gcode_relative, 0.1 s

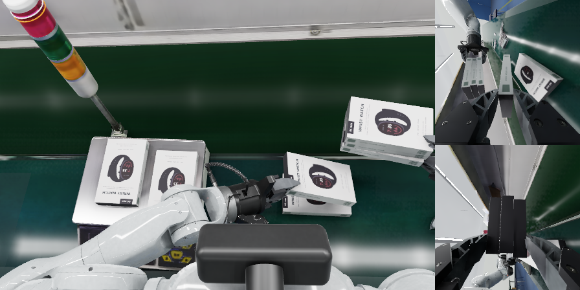R 332 -338 199, 56 83 1, 0 0 -100, 65. L 276 -80 131, 37 -85 -38, -15 35 -92, 22. Camera -3 9 907, 44 9 -89, 4 -100 -8

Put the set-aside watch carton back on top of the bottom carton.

T1 G91 G1 X0.0 Y0.0 Z0.0 A0.0 B0.0 C0.0 S24.6
T2 G91 G1 X-1.5 Y-2.5 Z-5.7 A0.1 B0.2 C-0.1 S0.0
